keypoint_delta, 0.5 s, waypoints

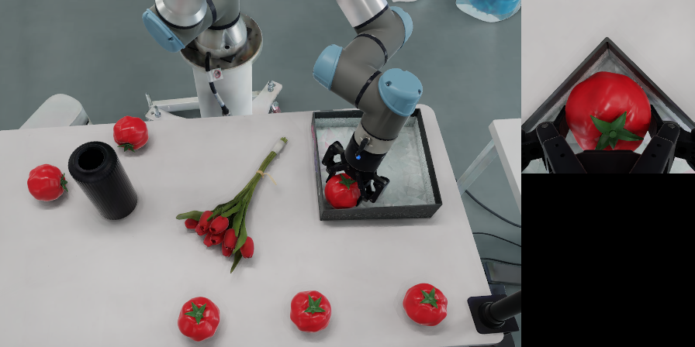R 193 924 453, -18 97 -19, -72 0 69, 79. Camera 973, 1 88 47, 100 -1 0

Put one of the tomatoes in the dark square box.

R499507499474500524525499476
